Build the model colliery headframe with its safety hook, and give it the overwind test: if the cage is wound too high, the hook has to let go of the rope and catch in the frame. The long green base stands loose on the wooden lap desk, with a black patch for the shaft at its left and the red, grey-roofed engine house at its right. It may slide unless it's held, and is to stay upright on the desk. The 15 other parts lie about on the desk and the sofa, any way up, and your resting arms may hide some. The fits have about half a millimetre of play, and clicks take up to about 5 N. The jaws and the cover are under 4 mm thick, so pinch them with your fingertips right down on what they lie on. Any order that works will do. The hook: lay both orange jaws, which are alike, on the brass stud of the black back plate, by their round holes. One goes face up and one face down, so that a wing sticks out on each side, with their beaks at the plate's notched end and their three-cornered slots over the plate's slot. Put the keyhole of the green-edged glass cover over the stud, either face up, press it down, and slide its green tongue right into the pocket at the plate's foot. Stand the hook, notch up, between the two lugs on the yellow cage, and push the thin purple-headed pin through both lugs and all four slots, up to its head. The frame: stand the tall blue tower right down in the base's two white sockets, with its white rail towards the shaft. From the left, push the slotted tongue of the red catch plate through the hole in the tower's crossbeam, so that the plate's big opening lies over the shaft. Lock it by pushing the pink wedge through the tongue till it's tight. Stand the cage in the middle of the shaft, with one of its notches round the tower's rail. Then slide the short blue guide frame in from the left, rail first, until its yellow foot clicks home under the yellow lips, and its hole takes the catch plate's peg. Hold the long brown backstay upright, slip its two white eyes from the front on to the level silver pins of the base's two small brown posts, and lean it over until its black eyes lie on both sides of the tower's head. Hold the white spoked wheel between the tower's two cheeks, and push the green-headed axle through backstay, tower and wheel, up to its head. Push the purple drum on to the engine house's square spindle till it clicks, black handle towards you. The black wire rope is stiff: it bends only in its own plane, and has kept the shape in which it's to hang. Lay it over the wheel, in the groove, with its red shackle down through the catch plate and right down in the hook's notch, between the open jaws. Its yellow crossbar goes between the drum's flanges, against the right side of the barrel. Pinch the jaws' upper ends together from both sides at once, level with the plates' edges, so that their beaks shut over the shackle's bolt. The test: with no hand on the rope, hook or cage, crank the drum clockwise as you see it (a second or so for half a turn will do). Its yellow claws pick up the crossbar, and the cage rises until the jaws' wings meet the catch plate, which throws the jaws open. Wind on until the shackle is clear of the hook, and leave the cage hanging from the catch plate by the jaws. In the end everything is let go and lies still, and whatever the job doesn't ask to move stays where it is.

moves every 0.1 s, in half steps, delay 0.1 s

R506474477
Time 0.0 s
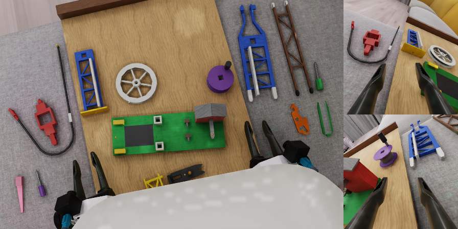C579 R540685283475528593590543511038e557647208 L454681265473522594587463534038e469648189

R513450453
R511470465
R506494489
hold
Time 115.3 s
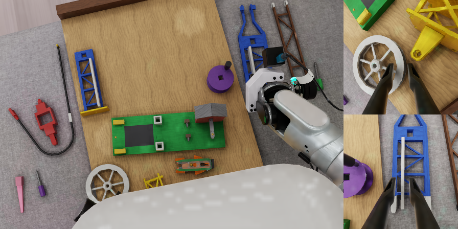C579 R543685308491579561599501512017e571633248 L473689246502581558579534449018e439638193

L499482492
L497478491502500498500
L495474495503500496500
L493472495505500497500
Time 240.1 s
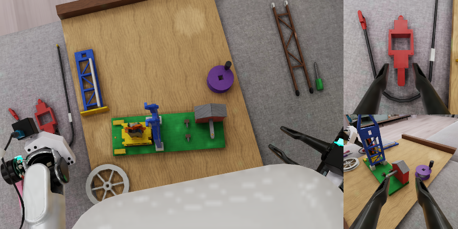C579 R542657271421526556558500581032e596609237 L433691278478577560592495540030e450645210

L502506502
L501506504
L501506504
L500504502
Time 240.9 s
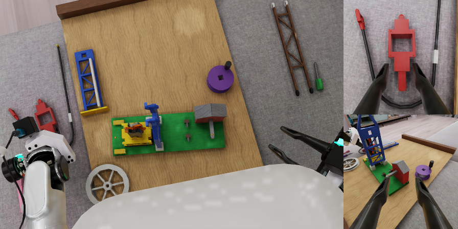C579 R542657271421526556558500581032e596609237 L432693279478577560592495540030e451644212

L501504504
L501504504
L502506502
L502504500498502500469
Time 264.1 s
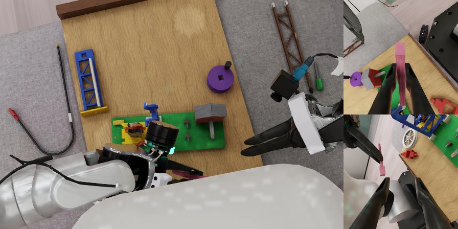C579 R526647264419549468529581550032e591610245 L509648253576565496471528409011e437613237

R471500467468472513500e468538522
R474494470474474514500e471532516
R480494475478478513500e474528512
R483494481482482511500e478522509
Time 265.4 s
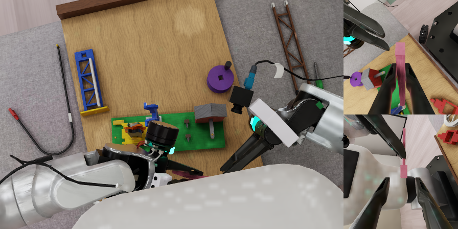C579 R518646254428522435504596528030e582621251 L509648253576565496471528409010e437613237

R497502495500502500494
R496504497
R498504498500502500500
R498502498
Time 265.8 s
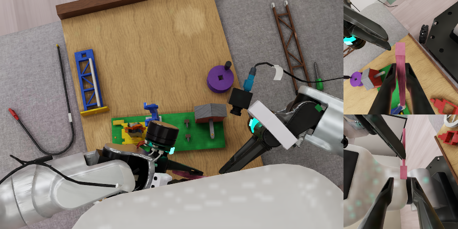C579 R518646254427522435504596528022e582621250 L509648253576565496471528409010e437613237

R497502495
R497502495
R497504495
R497504495
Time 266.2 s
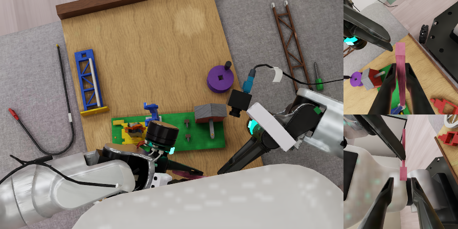C579 R517647253427522436504596528022e582621250 L509648253576565496471528409010e437613237

R497502495e499512492
R497502495500502498500e501512490
R497502495
R496502497
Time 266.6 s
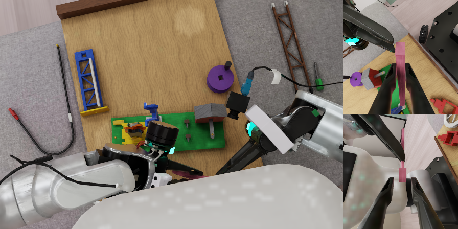C579 R516647252426523436505596528022e582623249 L509648253576565496471528409010e437613237

R496502497
R496502497
R497502495
R497502495
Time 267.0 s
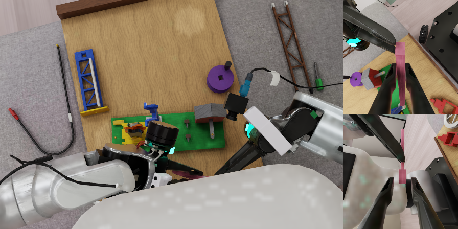C579 R516647252426523437505596529022e582623249 L509648253576565496471528409010e437613237

R497502495
R495502495
R497502495
R497502495
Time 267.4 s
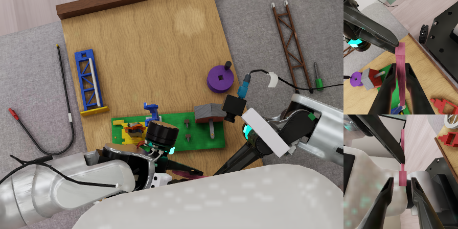C579 R515647251426523437505596529022e581623249 L509648253576565496471528409010e437613237

R497502495
R497502495
R497504495
R495504495
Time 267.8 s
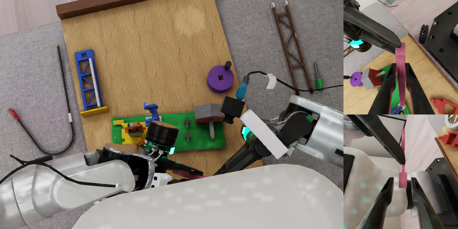C579 R514648251426523437505596529022e581624249 L509648253576565496471528409010e437613237

R495502495
R497502495
R499502496
R498502498500500500478e499510494
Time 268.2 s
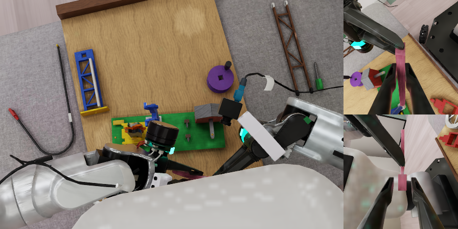C579 R513648250426523437505596529022e581624249 L509648253576565496471528409010e437613237

R498502498500500500478e499510494
R500500498500500500490
R500500500500500500491
R500500500500500500491
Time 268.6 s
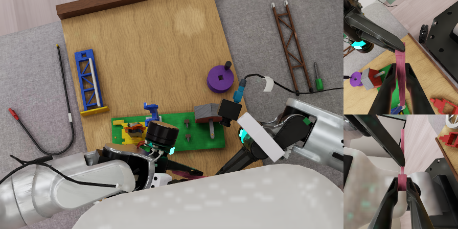C579 R513648250426523437505596529009e581625248 L509648253576565496471528409010e437613237

R500500500500500500491
hold
hold
hold
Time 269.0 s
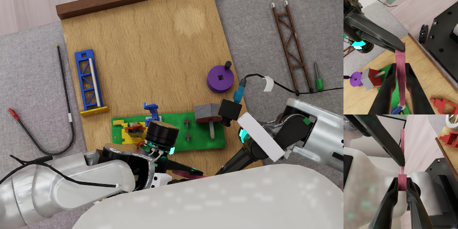C579 R513648250426523437505596529009e581625248 L509648253576565496471528409010e437613237

hold
L500500500500500500514
L500500500500500500509
L500500500500500500506
hold
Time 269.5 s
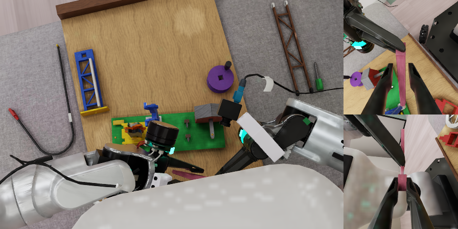C579 R513648250426523437505596529009e581625248 L509648253576565496471528409019e437612237

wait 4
L496496499
L492494499
L486488500500500500510
L482484501500500500510
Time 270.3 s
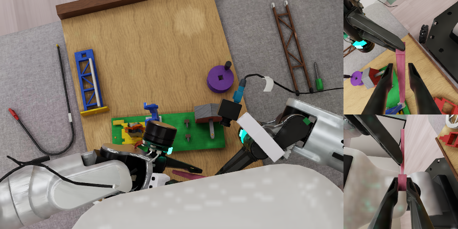C579 R513648250426523437505596529009e581625248 L508647253576565496471528409021e436612236

L480484501500500500506e486472496
L482486501e488470496
L484488502
R504496503 L492494501
